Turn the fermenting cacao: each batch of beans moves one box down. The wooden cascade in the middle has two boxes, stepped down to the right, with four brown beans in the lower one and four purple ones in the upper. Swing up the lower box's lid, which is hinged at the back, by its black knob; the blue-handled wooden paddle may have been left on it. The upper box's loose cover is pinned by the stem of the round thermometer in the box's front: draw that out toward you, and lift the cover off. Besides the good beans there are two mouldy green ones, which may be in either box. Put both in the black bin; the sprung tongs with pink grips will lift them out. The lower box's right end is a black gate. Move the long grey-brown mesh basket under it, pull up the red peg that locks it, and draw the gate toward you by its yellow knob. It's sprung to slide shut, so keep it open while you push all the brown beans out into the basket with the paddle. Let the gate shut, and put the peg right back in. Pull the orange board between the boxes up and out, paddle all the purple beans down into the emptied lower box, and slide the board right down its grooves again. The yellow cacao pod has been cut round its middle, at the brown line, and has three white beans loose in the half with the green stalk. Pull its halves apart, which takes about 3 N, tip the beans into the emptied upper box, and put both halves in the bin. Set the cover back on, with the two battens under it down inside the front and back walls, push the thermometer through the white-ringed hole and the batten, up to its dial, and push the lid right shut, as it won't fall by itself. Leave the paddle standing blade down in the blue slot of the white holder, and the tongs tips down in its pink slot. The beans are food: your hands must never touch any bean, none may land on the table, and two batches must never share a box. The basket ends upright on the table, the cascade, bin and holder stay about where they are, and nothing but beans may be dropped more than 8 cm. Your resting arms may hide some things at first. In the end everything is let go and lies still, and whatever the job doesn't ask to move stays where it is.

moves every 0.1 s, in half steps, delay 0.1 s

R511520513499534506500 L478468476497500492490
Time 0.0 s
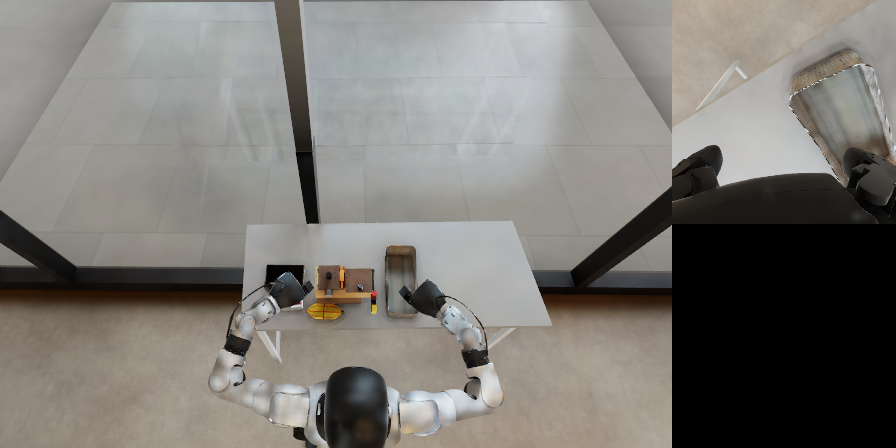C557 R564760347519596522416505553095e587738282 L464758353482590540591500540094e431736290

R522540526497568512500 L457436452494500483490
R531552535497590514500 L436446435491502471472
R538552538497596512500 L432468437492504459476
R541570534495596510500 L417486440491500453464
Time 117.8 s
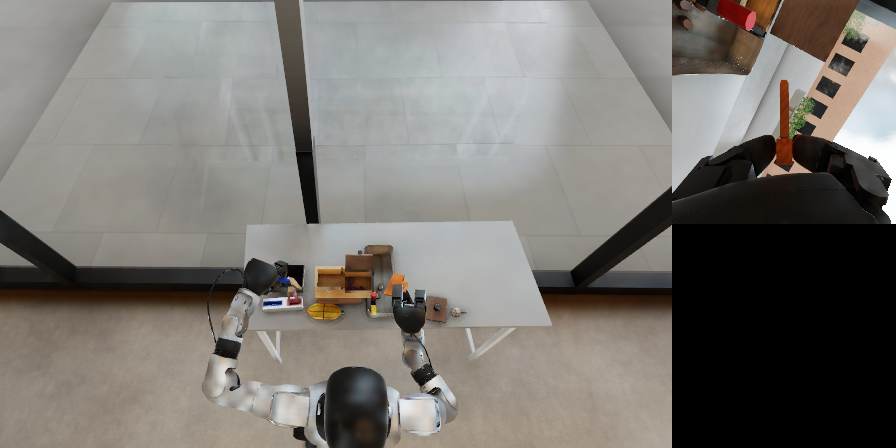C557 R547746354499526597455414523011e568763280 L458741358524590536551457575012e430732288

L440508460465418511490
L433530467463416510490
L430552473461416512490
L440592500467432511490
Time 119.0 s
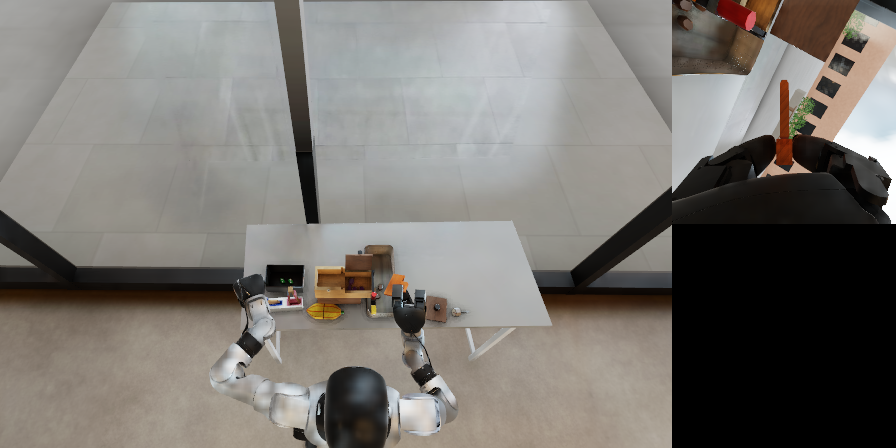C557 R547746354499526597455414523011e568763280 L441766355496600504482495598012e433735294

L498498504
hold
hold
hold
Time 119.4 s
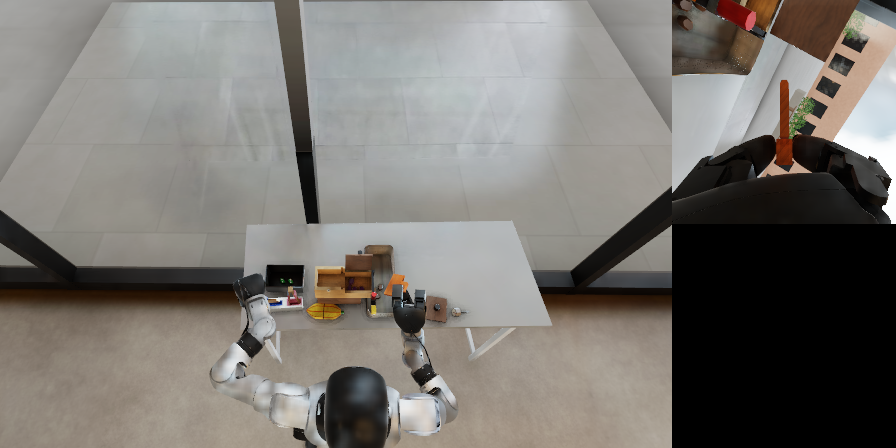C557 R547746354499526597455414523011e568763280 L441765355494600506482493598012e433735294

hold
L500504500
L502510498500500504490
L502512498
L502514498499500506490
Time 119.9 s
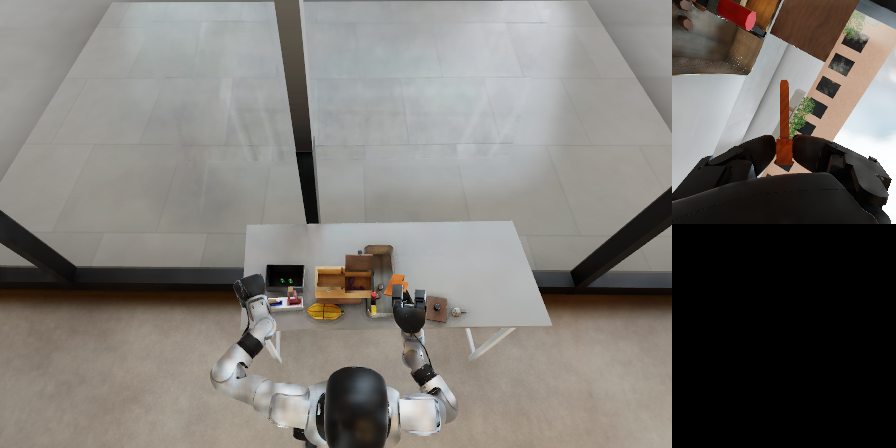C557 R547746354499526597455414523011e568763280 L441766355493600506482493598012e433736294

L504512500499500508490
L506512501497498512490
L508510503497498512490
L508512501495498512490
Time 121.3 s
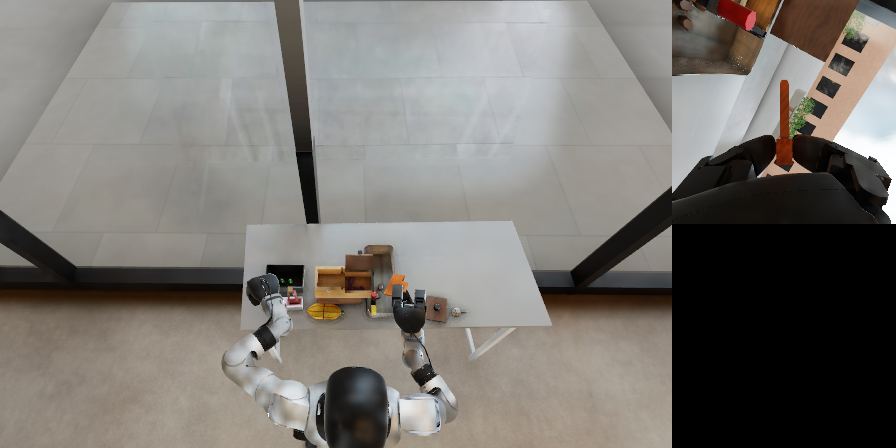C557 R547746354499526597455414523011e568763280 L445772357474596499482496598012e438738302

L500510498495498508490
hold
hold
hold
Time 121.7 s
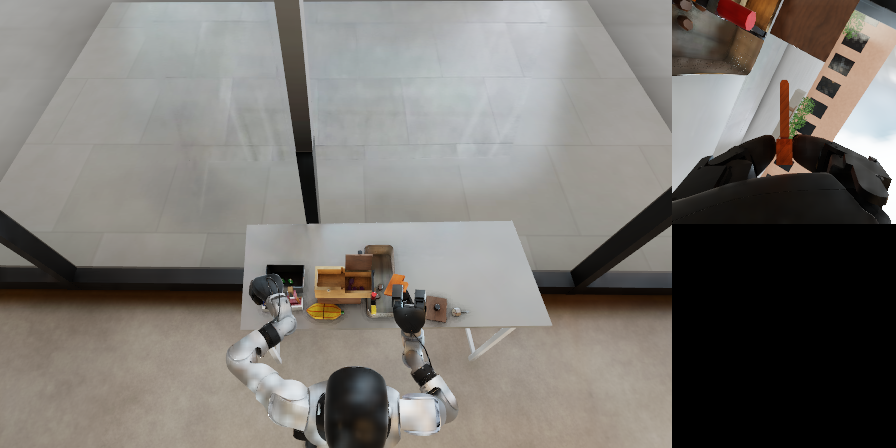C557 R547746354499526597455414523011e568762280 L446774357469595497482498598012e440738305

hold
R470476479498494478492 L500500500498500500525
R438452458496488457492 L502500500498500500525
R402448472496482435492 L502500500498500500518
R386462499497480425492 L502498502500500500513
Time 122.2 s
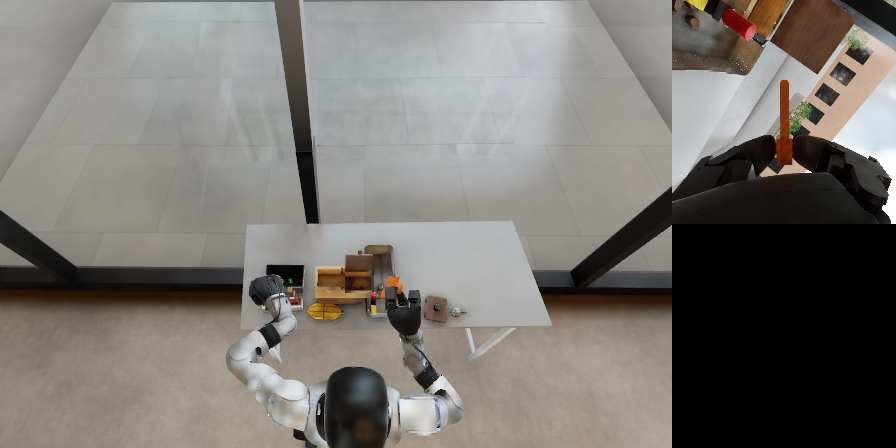C557 R541741351499529596441423523011e571760281 L446774357469595495482499598021e440738305

R379480524496478417492 L500498502500500500509
R380496532492480415492 L500498502500500500507
R385514547488480416492 L502482500500502500506
R392530558488484416492 L500468500500500500506
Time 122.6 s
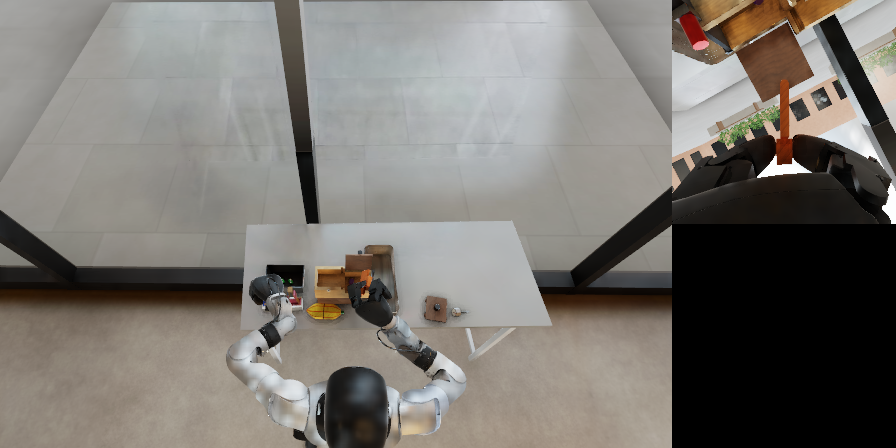C557 R518735354499529596409460511011e571752296 L446773357468595495482499598026e440737305

R420562575488488435492 L502458500500502500505
R447588587489494453492e440466558 L500456498500500500505
R482568565492500475492e465476533 L513438467509506493506e474472477
R503530534499504490492 L528422436517512488505e464464460
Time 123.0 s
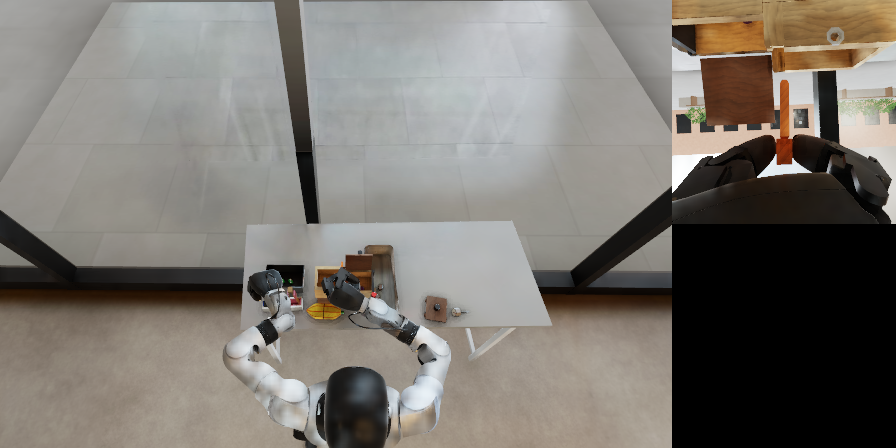C557 R503747367502534594400500502011e562744309 L446765356469595495482499598027e438733304

R507502511 L565450428537526471511
R505488509 L597492433550536457511
R505488509 L610536446557540447516
R505486509e503478508 L608540462568538446514
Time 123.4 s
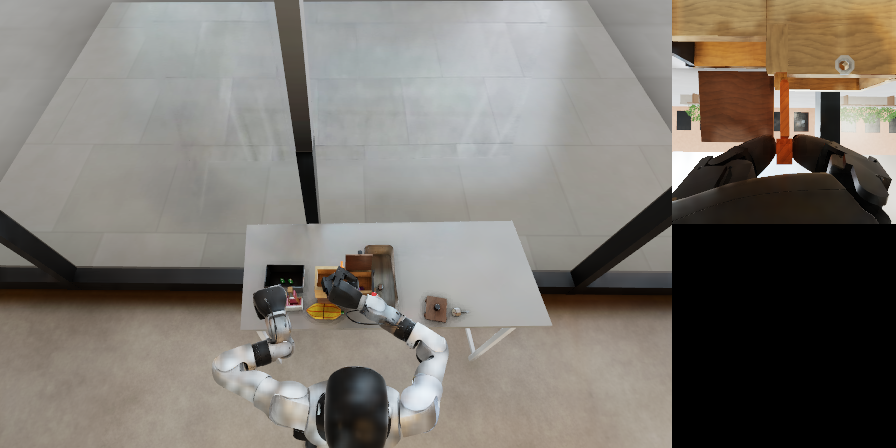C557 R503749367503534594400501503011e561743311 L457764344488598515495484599033e435737295

R503486506e503476510 L605544478571536449517
R502494504 L604542486573538451514
L597546520565538456513
L590558543554536459511
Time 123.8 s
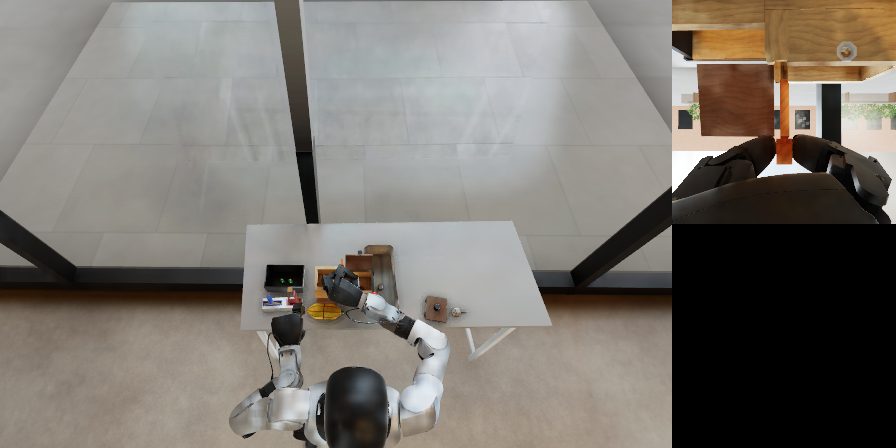C557 R503747368503533594400500503011e561740312 L477776339527580554505443582044e443759273

L557542534531524473509
L526528505510512485507
L509508489499504494506
L507504491498502496505
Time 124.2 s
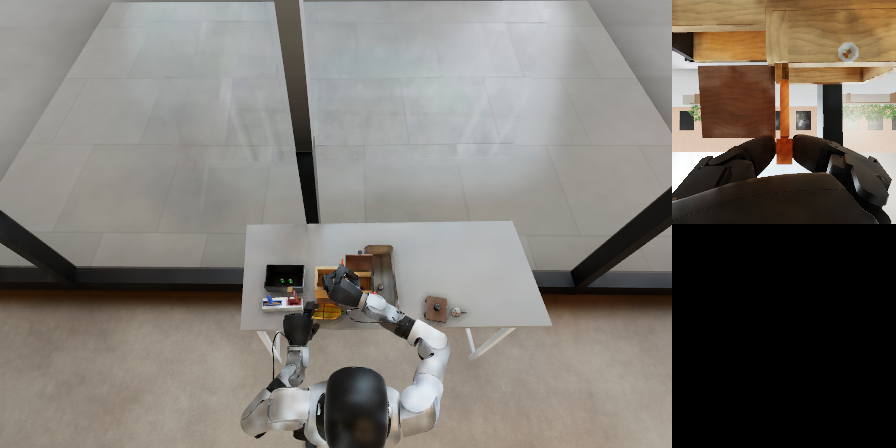C557 R503747368503534594400500504011e561740312 L484780345540568561506432573048e447762273

L507504491498502496505
L507504491498502496505
L507502493496502496505
L505500494498500498505
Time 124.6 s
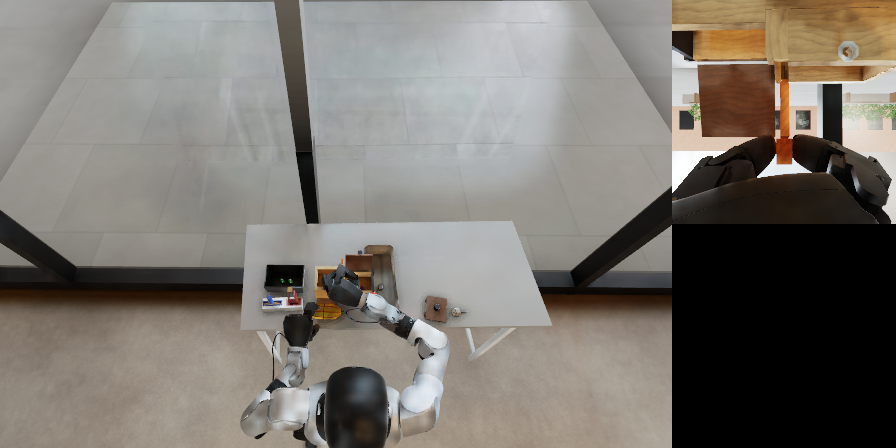C557 R503747368503533594400500504011e561740312 L484781344541568561505432573049e447762273

L504500496
hold
hold
hold
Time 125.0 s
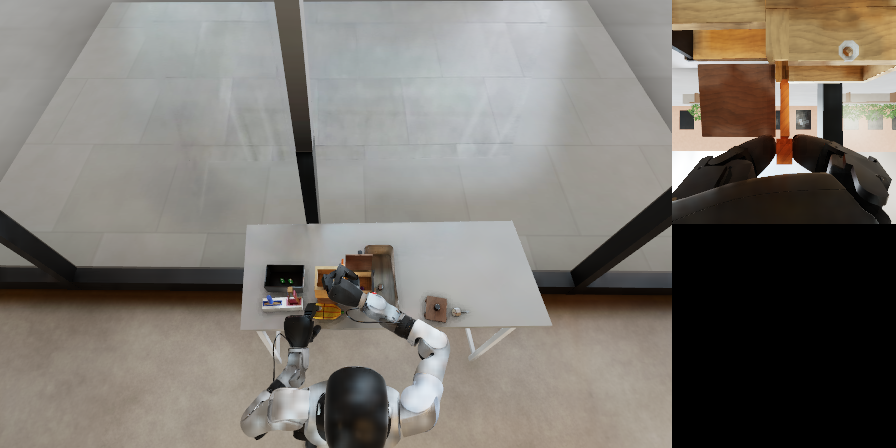C557 R503747368503533594400500504011e561740312 L484781344542568560505432574049e447763272

hold
R502508500
R502516500
R502520500
R500524498
R494518495
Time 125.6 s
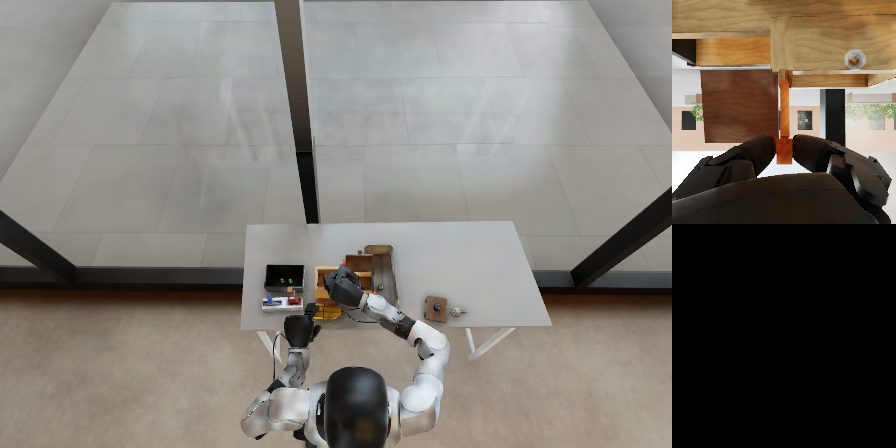C557 R504749369504534594400500504011e561741312 L484781344542568560505432573049e448763272

R491510491e498492504
R489506489e497488506
R489506489
R493506489496498502492
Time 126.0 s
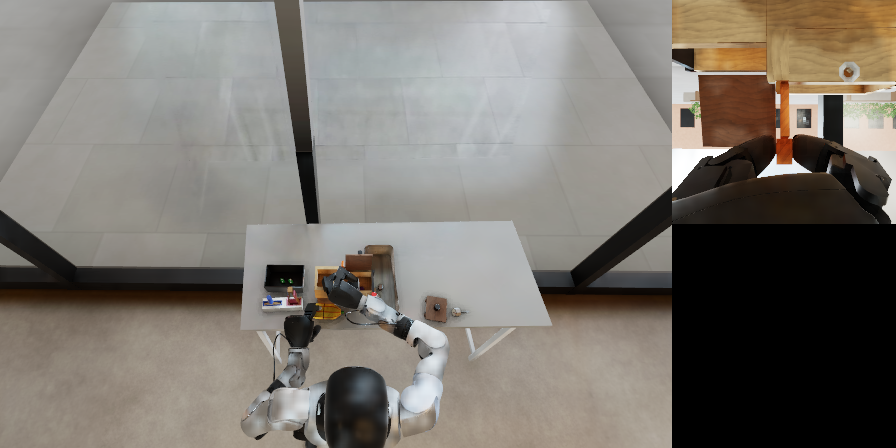C557 R503750368504533594400500504011e561740312 L484781344542568560505432573049e448763272

R495506489
R495506487494496499492
R495506487494496499492
R495506489496496498492
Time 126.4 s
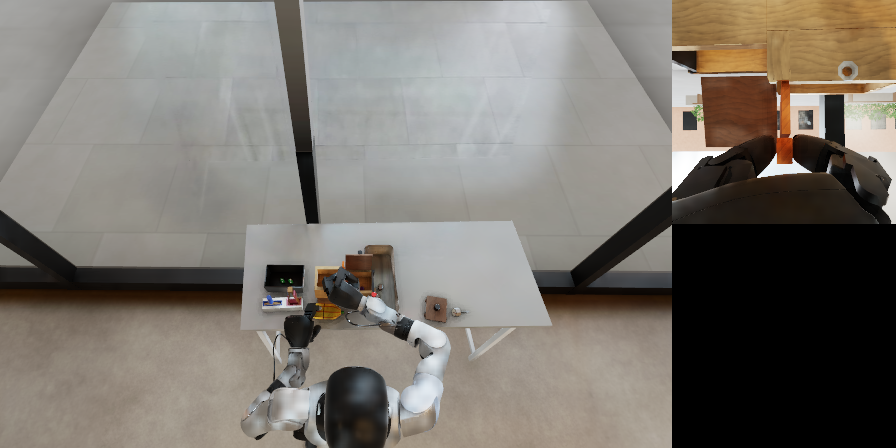C557 R504750367504534594400499505011e561740312 L484781344542568560505432573049e448763272

R495508491
R494510495490496499492
R494512499482496498492
R494516501474496499492
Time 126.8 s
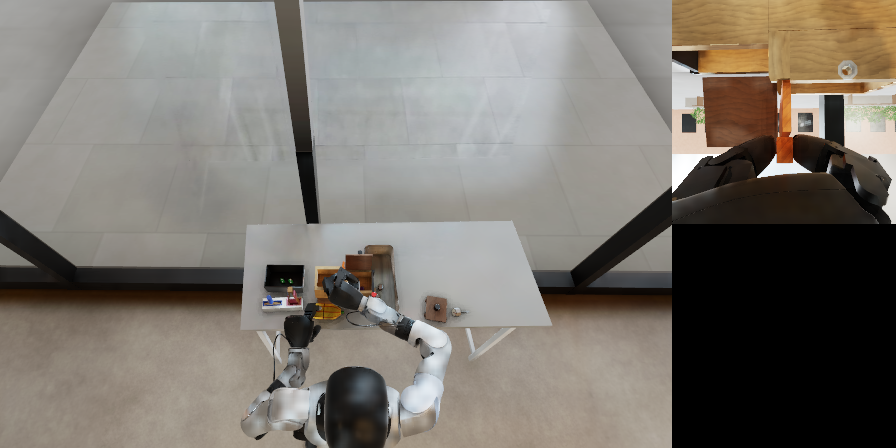C557 R504750367504537593400499505011e561739312 L484781344542568560505432573049e448763272

R494518501470496499492
R496522504470498499492
R494524503470496499492
R494522499478496498492
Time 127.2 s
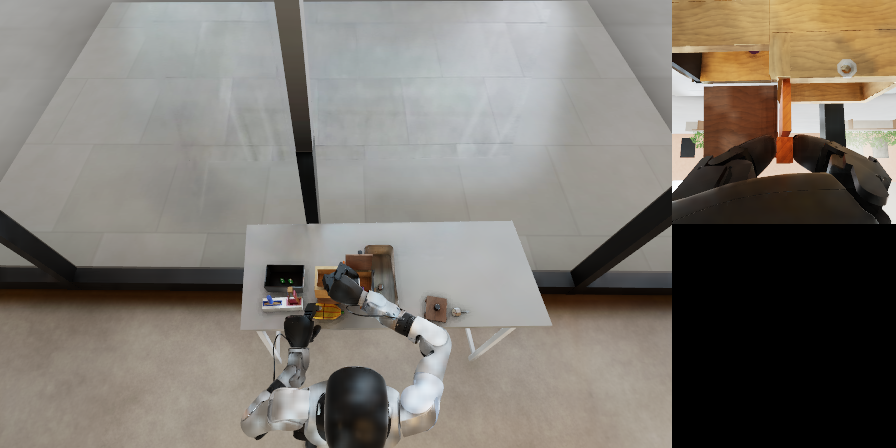C557 R504751369504549587400500505011e561737313 L484781344542568560505432573049e448763272

R496516498488498499492
R496516496492498497492
R498516496494498497492
R498516496494498497492
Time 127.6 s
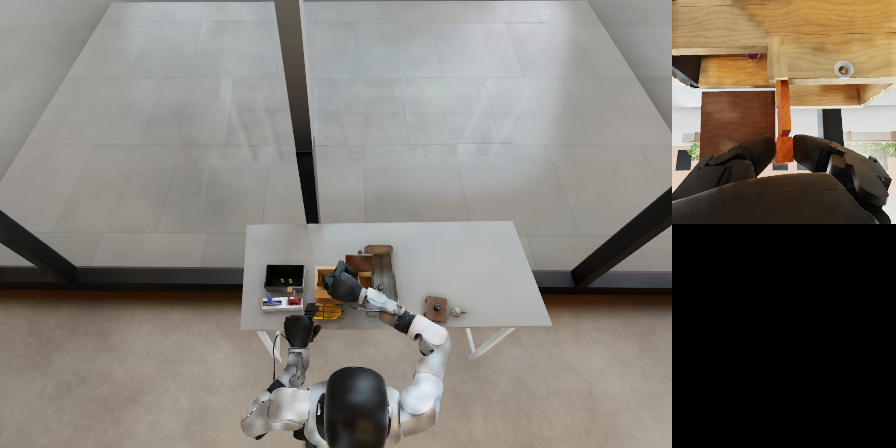C557 R503751369503553585400499504011e561736314 L484781344542568560505432573049e448763272

R498516496494500497492
R498514496
R500514496
R500510496
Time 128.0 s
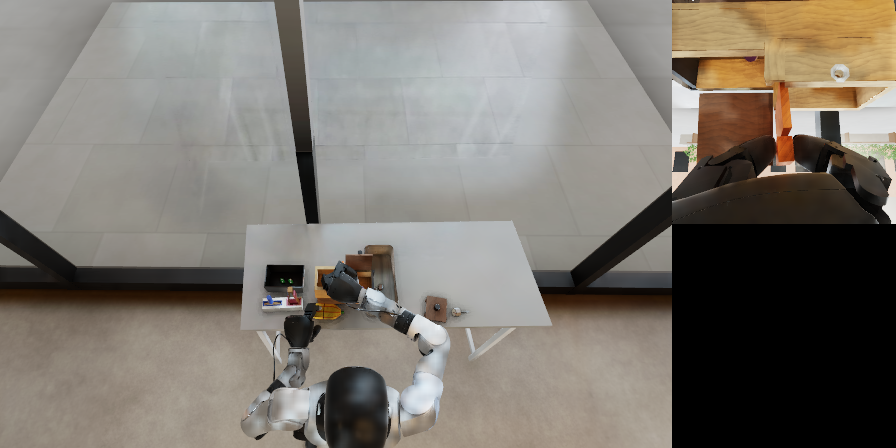C557 R503752369502554584400499503011e560736314 L484781344542568560505432573049e448763272

R500510496
R500508498
R502508498
R502506498
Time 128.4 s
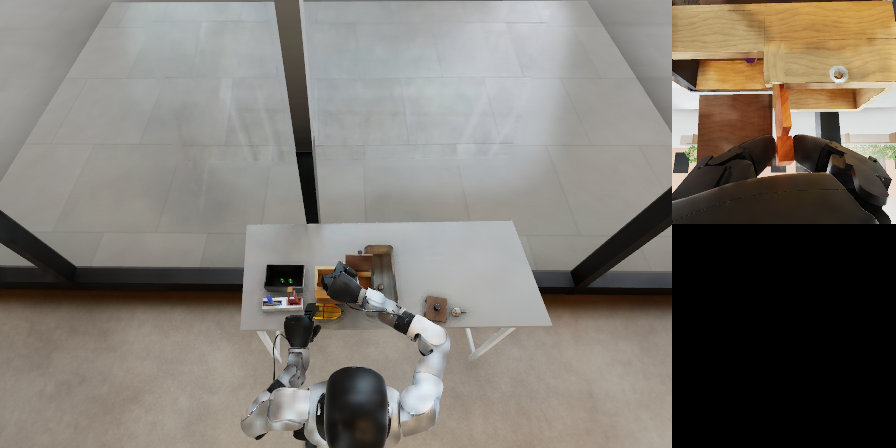C557 R503752369502554584400499503011e560736314 L484781344542568560505432573049e448763272

R502506498
R502506500
R502506500
R502504500
R502504498
R502504500
R502504500
R502504500
R502504500
R502512498
R502520496502500500493
R502518496
R502520498
R502526498
R502526498
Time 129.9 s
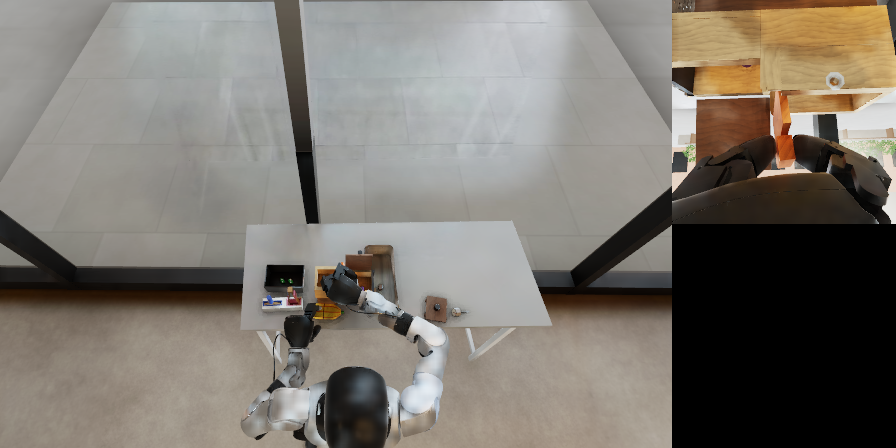C557 R502753368500553585400497502011e560738313 L484781344542568560505432573049e448763272

R504530500495502493492
R506528503495502493492
R508528505494502495492
R510526503494502495492
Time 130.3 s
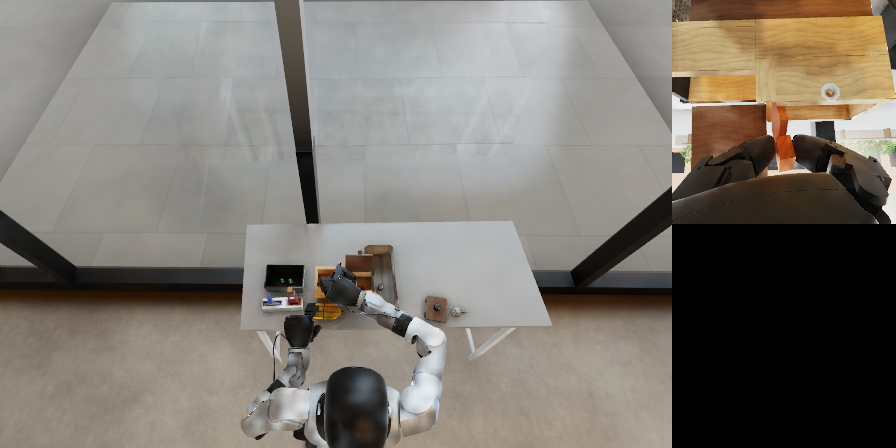C557 R501755368499553585400497501011e559739313 L484781344542568560505432573049e448763272

R510524501495504493492
R510524501495504493492
R510524501495504493492
R510524501495504493492
R510524499493504493492
R510524499493504493492
R510524499493504493492
R510524501493504493492
R510524499493504493492
R510524499493504493492
R510524499495504493492
R510524501495502493492
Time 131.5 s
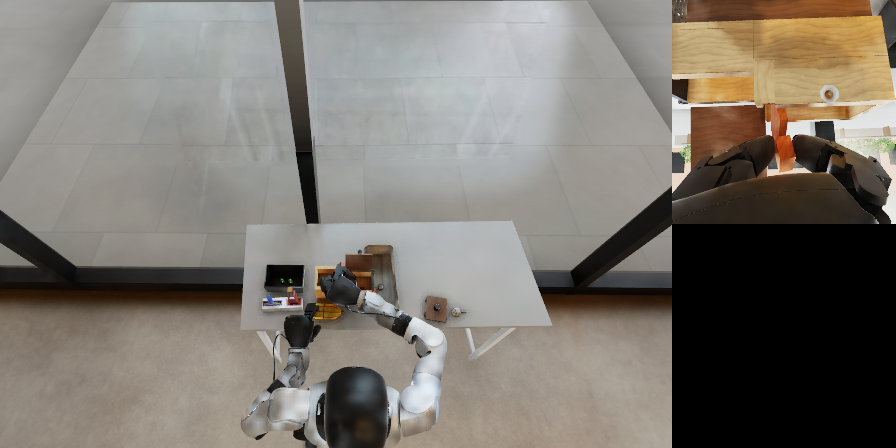C557 R501755368499552585400496501011e559739313 L484781344542568560505432573049e448763272

R510512501495502493492
R508500501493504493492
R508490501493504493492
R508478505496504496492
R508462505
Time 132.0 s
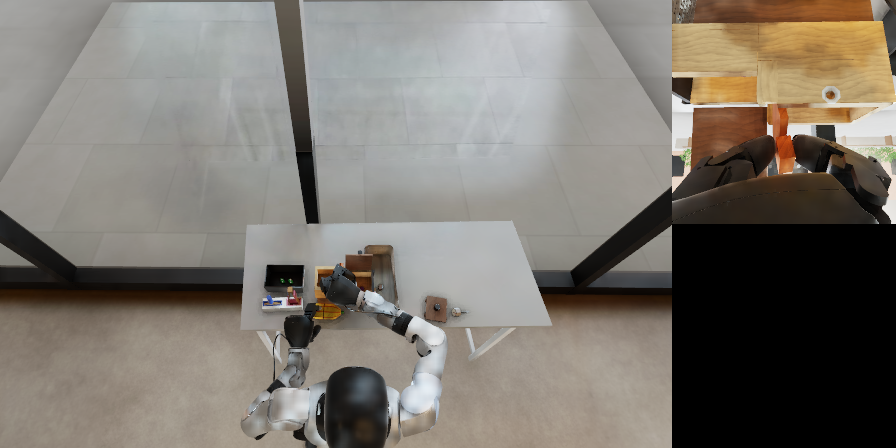C557 R501755368501556583400500502011e559737314 L484781344542568560505432573049e448763272

R506448505
R504434504506502505492
R499422506509500507492
R525416470513506531492
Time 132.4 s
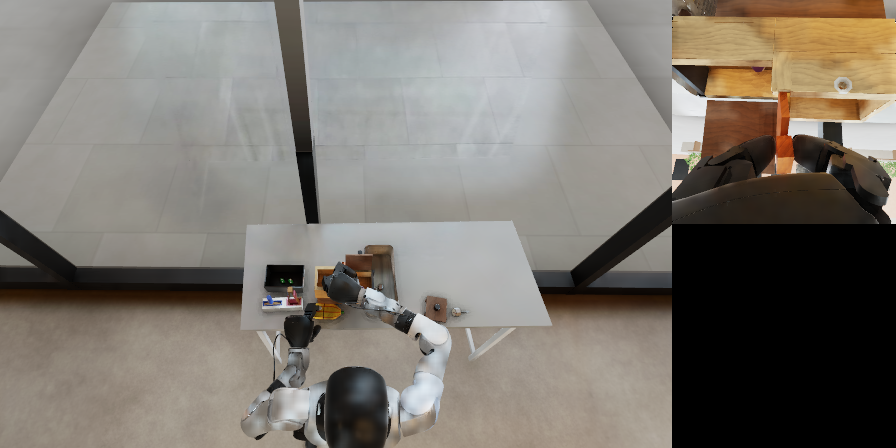C557 R503752368505559580400504503011e562735313 L484781344542568560505432573049e448763272

R553416433517514554492
R578434437522522581492
R584444460531524593492
R604460488534530600492
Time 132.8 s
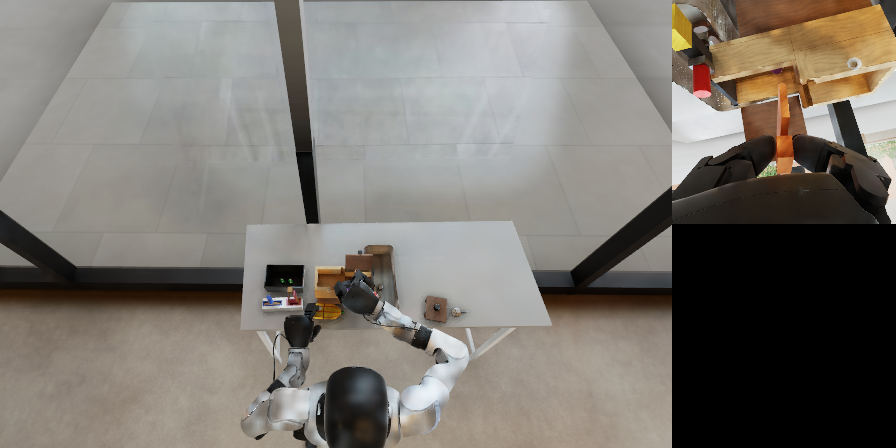C557 R514749358496560580404474515011e572741304 L484781344542568560505432573049e448763272

R615466499536534600492
R622476504533536598492
R626484504531538595492
R588478505524526561492
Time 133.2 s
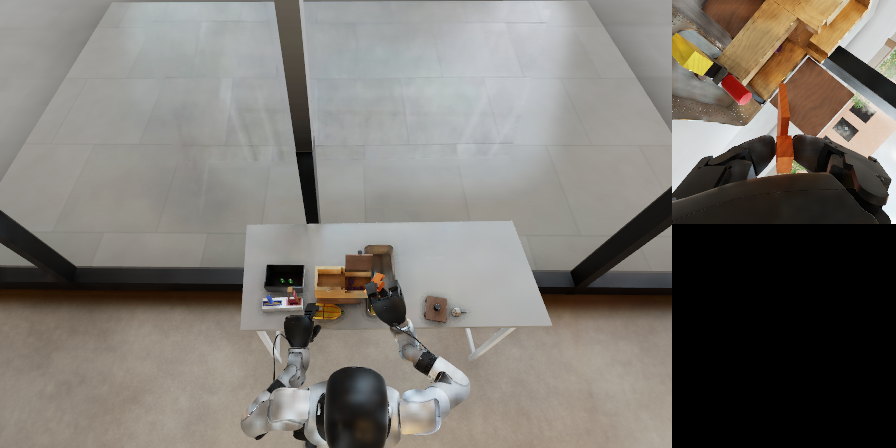C557 R533750357482544588440424526011e574754290 L484781344541568560505432573049e448763272

R548474505517516528492
R516472502514506503492
R508478499510504499492
R504480498510504499492
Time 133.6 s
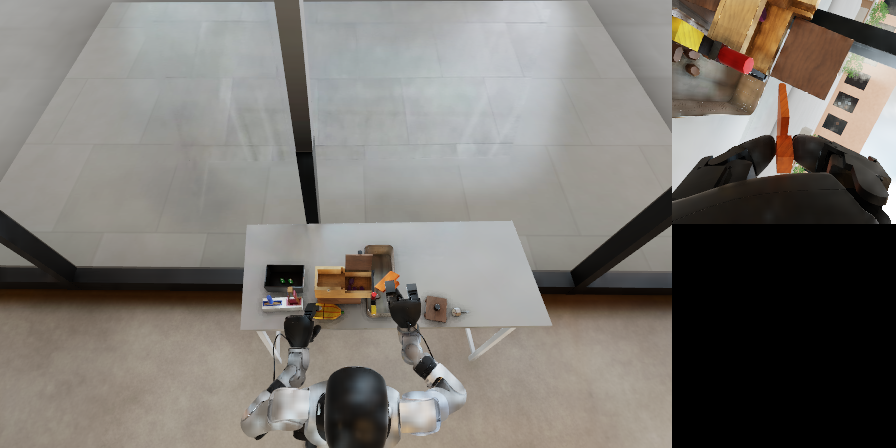C557 R540750357481536591458413526011e572757287 L484781344541568560505432573049e448763272

R504480498510504499492
R502482498508502499492
R500486500506500499492
R500492500
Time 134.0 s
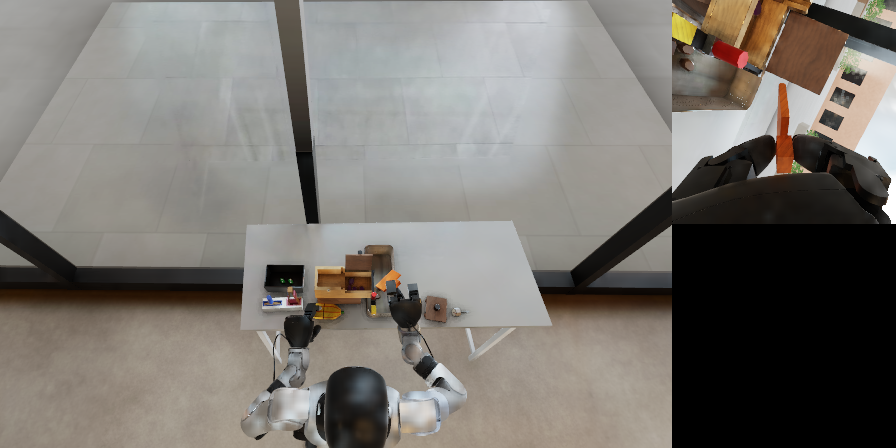C557 R541748357483534593459412524011e572757287 L484781344541568560505432573049e448763272

hold
hold
hold
R494496503485500468492
R485490507470500439492
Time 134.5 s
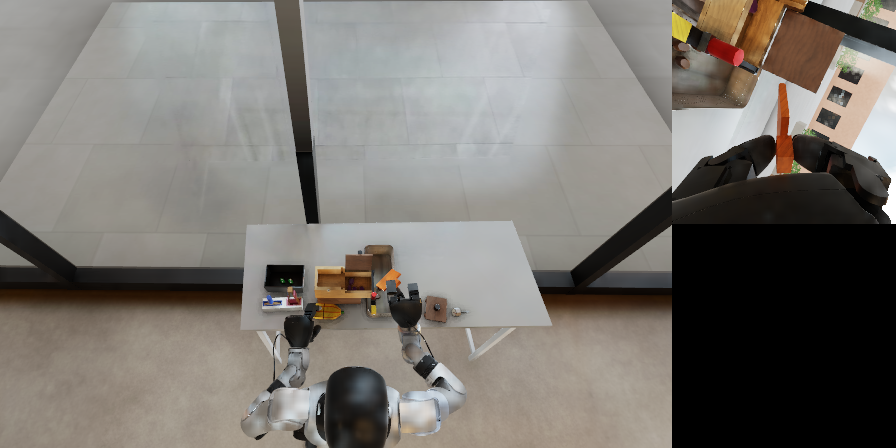C557 R541747357484534593456413524011e573755288 L484781344541568560505432573049e448763272

R477490506462500420492
R474496503458500419492
R482506500469500447492
R490514497482500476492
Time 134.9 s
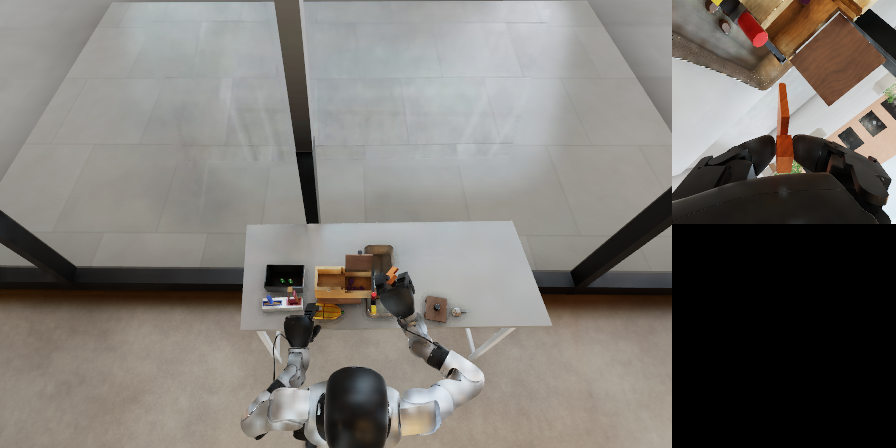C557 R538743359504554584424447538011e580743293 L484781344541568560505432573049e448763272

R498514498492500495492
R502504500
R502504500
R504502500
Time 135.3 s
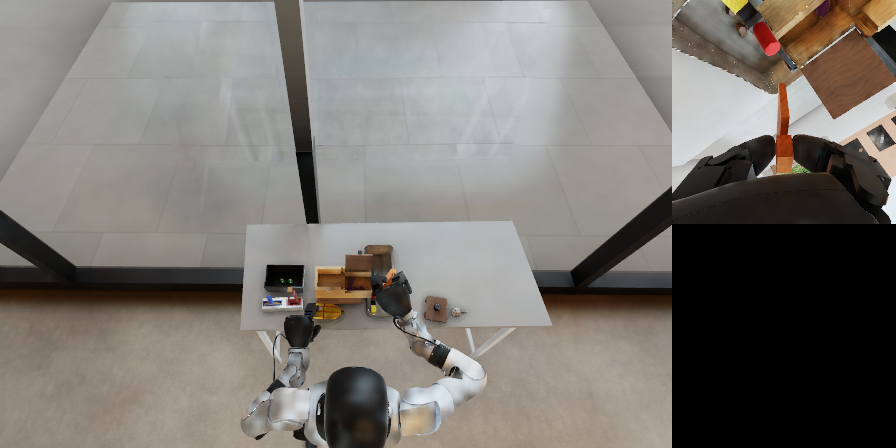C557 R537745359507558581421454540011e581741293 L484781344541568560505432573049e448763272

R504502500
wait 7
R470476477495488489492
R440454454488474479492
R397454468483454466492
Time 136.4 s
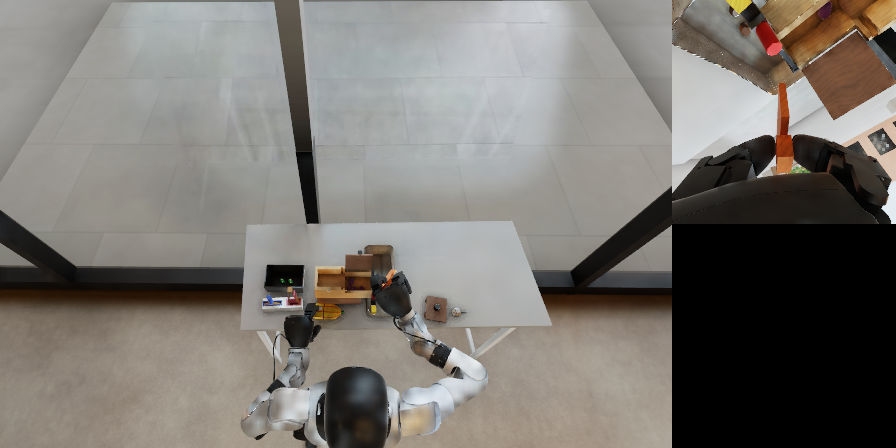C557 R534740356506559580416459537011e580738296 L484781344541568560505432573049e448763272

R372478495476442459492
R372512530470440455492
R383536547468444453492
R419570566473460463492
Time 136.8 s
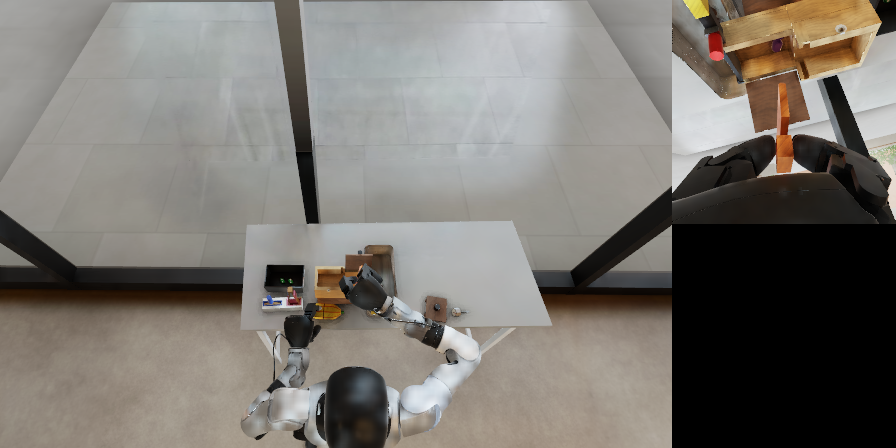C557 R513736357494566575402481509011e574729306 L484781344541568560505432573049e448763272

R452592582480476474492
R486570561489492487492
R503528534497500492492
R505500511
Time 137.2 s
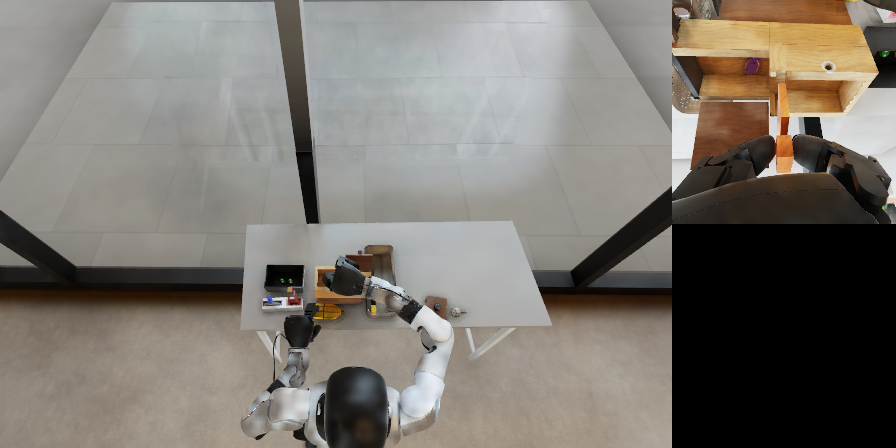C557 R504749368493575566400496494011e561728315 L484781344541568560505432573049e448763272

R496492502
R494492501
R494490501
R496494502
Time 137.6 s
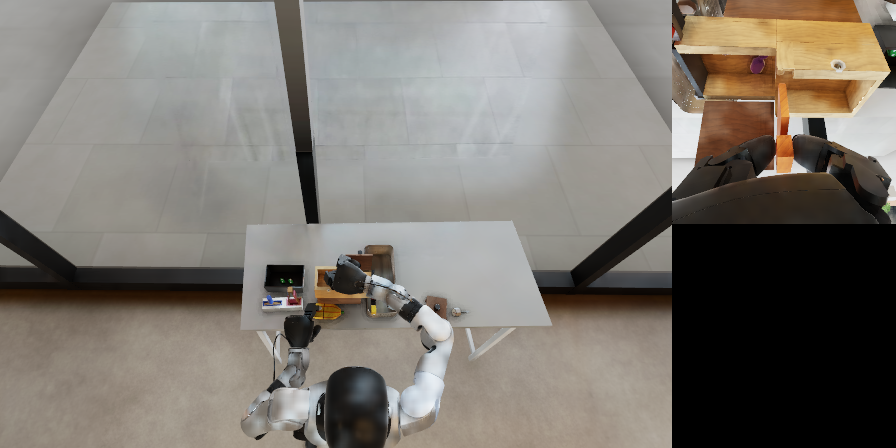C557 R504749368494575566400497495011e561728315 L484781344541568560505432573049e448763272

R498496500
hold
hold
hold
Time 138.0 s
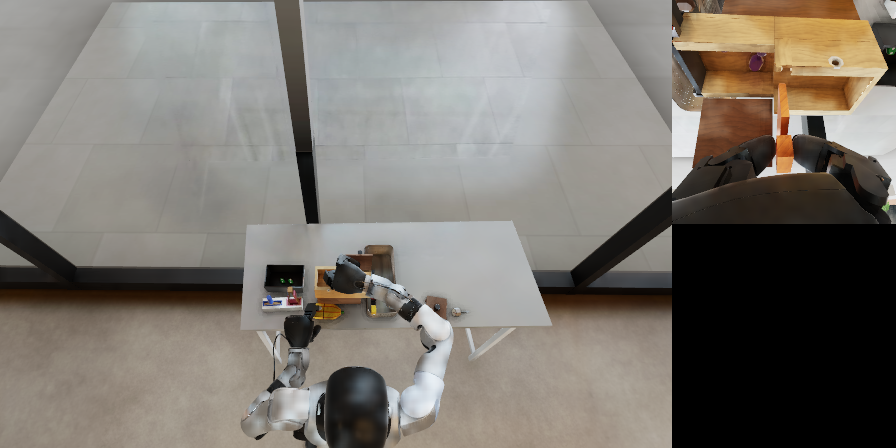C557 R504749369494575566400497494011e561728315 L484781344541568560505432573049e448763272

hold
R500500496510500501492
R501500492518500500492
R501502490526500499492
R503502490526500499492
R503506494518500500492
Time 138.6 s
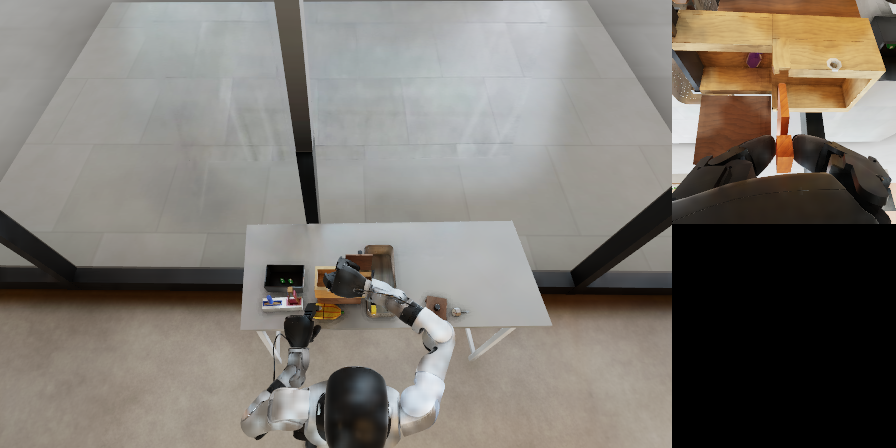C557 R503748367493568573400497493011e562729315 L484781344541568560505432573049e448763272

R502510498510500501492
R502514500
R500516500
R500512500
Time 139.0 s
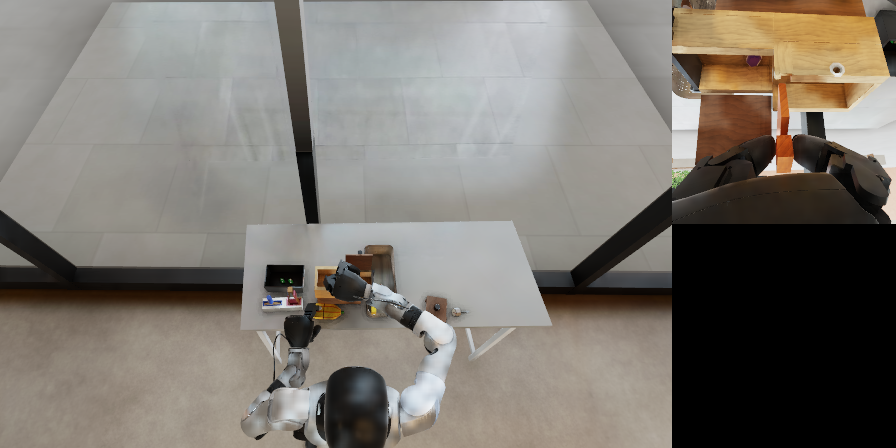C557 R504750366493564577400497493011e563731314 L484781344541568560505432573049e448763272

R500508500
R502506498
R502506498
R500506498
R502504500
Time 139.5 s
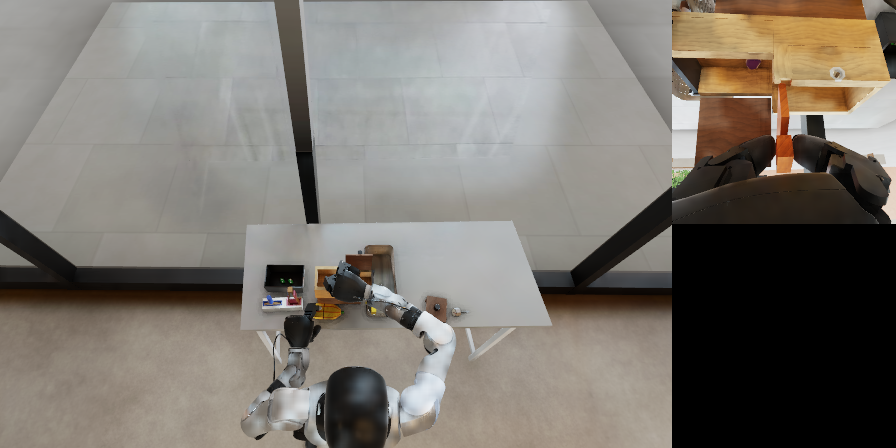C557 R504750366492564577400497493011e563732314 L484781344541568560505432573049e448763272

hold
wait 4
R500502498
R501502494
R499502494
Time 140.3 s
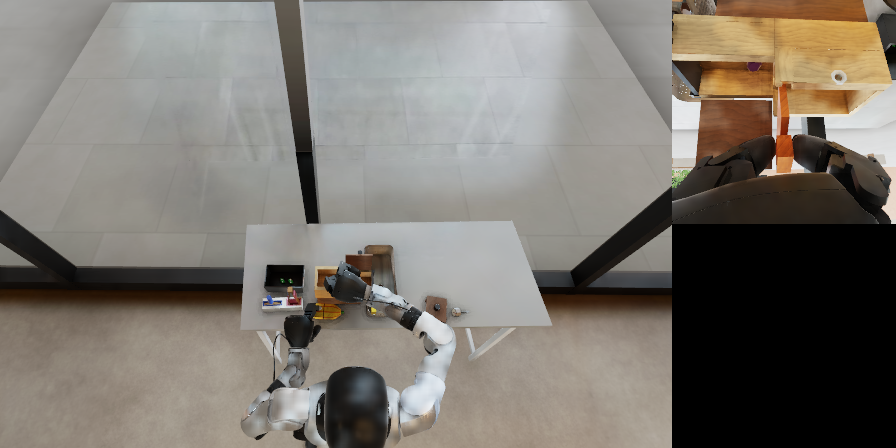C557 R504751366492564577400497493011e563732314 L484781344541568560505432573049e448763272

R494500495
R494500499
R492500499
R494500495
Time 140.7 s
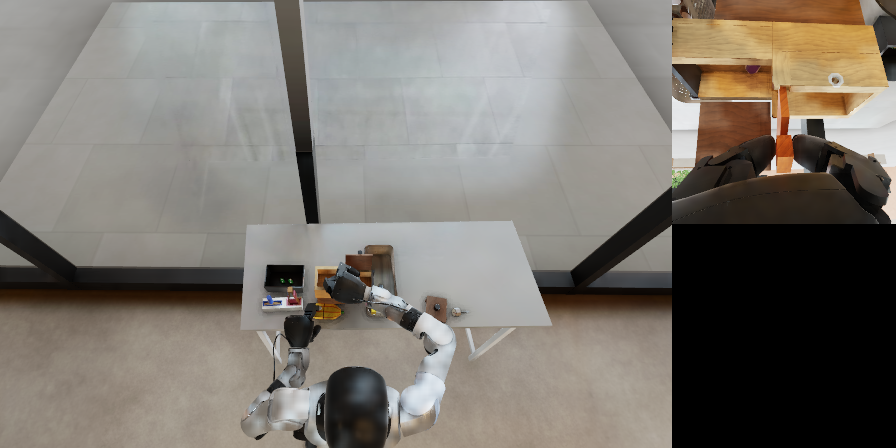C557 R503751366492564577400497493011e563732313 L484781344541568560505432573049e448763272

R499498494
R499498492
R501500492
R501500494
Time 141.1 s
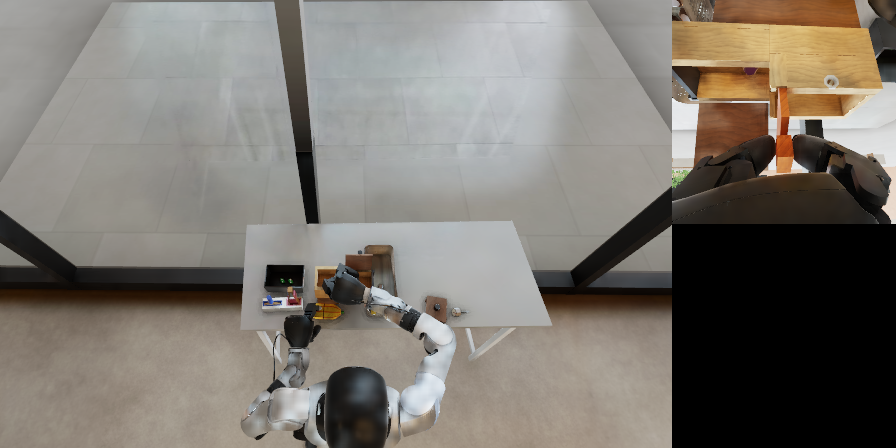C557 R503751365492564577400497493011e563733313 L484781344541568560505432573049e448763272

hold
hold
hold
R500502502490500499492
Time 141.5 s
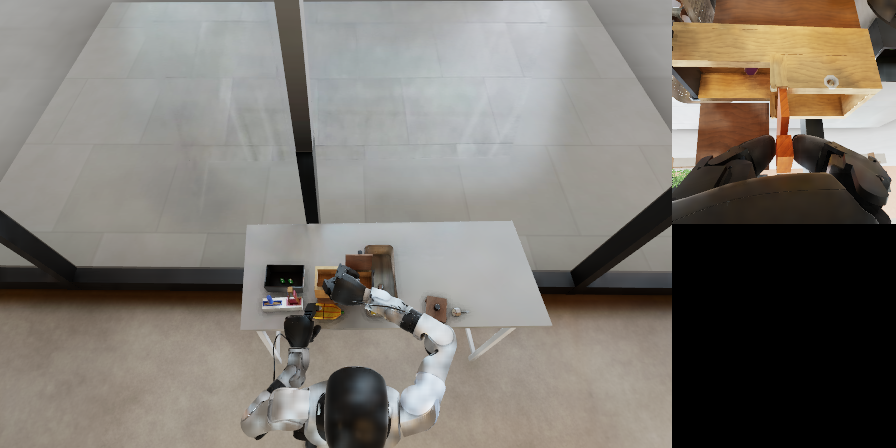C557 R503751364493563577400497493011e564732313 L484781344541568560505432573049e448763272

R499504506480500500492
R501506510470500499492
R501508510468500501492
R501508510470500501492
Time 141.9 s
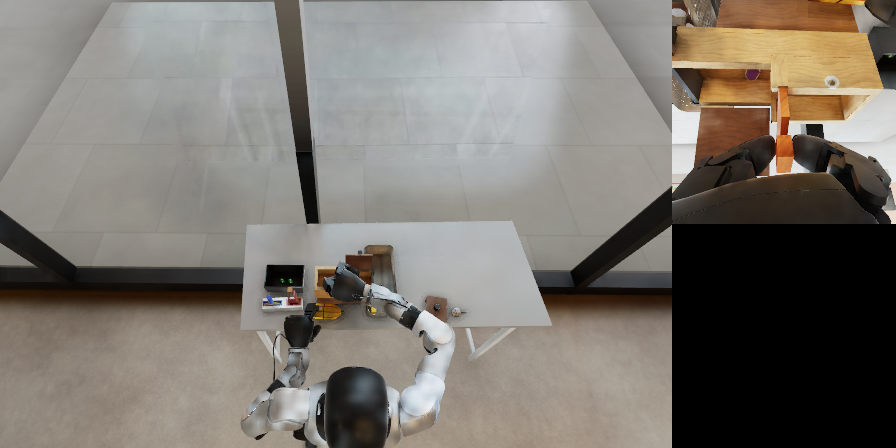C557 R503752366493571570400496494011e562731314 L484781344541568560505432573049e448763272

R501508508474500501492
R501510508474500499492
R501510508472500499492
R501510506476500500492
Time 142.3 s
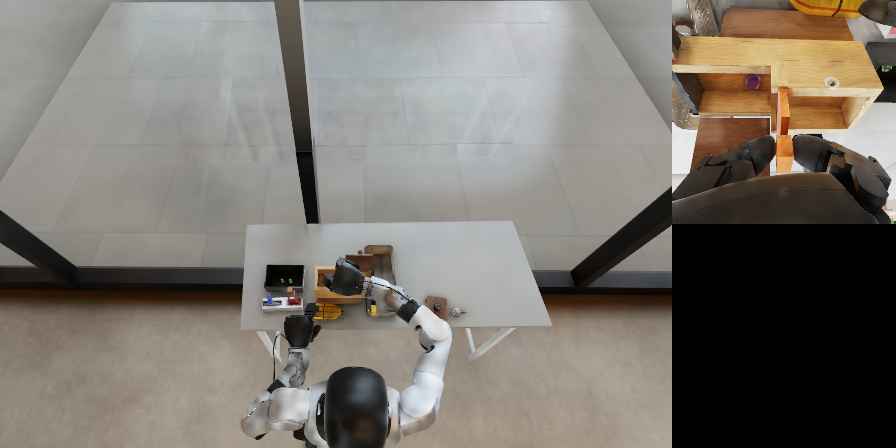C557 R503753367493581558400495495011e560729316 L484781344541568560505432573050e448763272

R502510504482500500492
R502510504484500500492
R502510504484500498492
R502506502488500499492
